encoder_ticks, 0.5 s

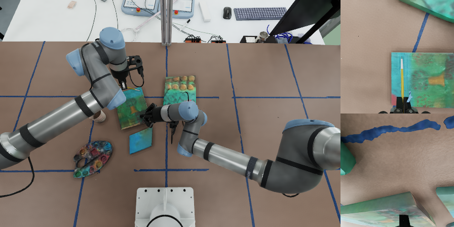R joints 26 -35 45 -6 107 187, 465 123 34, 14 74 -66, -98 18 0, 0. L joints -47 -137 -76 -85 -117 22, 603 215 112, -3 13 -99, -96 -30 -1, 5. Camera 194 -4 829, 34 -2 -94, -1 -100 2
2347,1649,2554,1976,3266,4175,0,1514,485,1183,1076,714,2296,5

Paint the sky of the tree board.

2346,1650,2552,1971,3267,4174,0,1509,532,1140,1076,711,2302,0
